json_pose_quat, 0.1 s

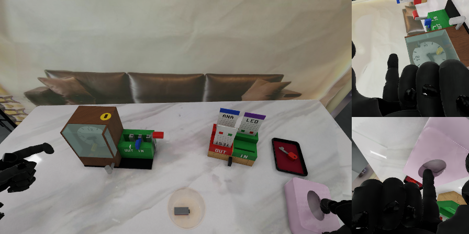R 287 -428 89, 9 15 -98, -88 47 -1, 50, tips -19 -126 190, -7 -190 186, -8 -135 90, 7 -131 85, 13 -128 73. L 393 327 238, 6 -95 32, 90 -8 -42, 55, tips -42 124 186, -35 191 179, -19 137 89, -7 134 78, 6 123 69. Camera 169 -13 617, 71 0 -70, -1 -100 -1
{"right": {"position": [0.287, -0.428, 0.089], "rotation": [0.078, -0.512, 0.854, 0.042], "gripper": 0.050, "thumb": [-0.019, -0.126, 0.190], "index": [-0.007, -0.190, 0.186], "middle": [-0.008, -0.135, 0.090], "ring": [0.007, -0.131, 0.085], "little": [0.013, -0.128, 0.073]}, "left": {"position": [0.393, 0.327, 0.238], "rotation": [0.450, 0.291, 0.507, -0.676], "gripper": 0.055, "thumb": [-0.042, 0.124, 0.186], "index": [-0.035, 0.191, 0.179], "middle": [-0.019, 0.137, 0.089], "ring": [-0.007, 0.134, 0.078], "little": [0.006, 0.123, 0.069]}}

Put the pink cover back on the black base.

{"right": {"position": [0.287, -0.426, 0.072], "rotation": [0.075, -0.514, 0.854, 0.042], "gripper": 0.054, "thumb": [-0.018, -0.127, 0.190]}, "left": {"position": [0.393, 0.328, 0.238], "rotation": [0.450, 0.290, 0.507, -0.676], "gripper": 0.058, "thumb": [-0.041, 0.124, 0.185], "ring": [-0.007, 0.134, 0.077]}}
